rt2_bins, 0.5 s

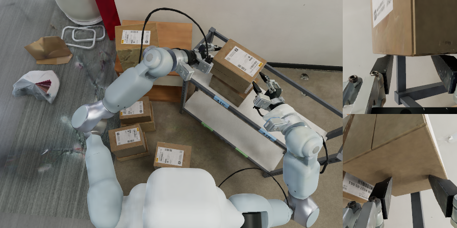R 496 -304 717, 92 29 -27, 35 -26 90, 47. L 603 -156 720, 45 -79 -43, -38 27 -89, 47. Camera 46 26 1519, 34 0 -94, 3 -100 1

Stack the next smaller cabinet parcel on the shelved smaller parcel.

0 128 119 107 127 128 122 136 129 118 107 130 128 126 139
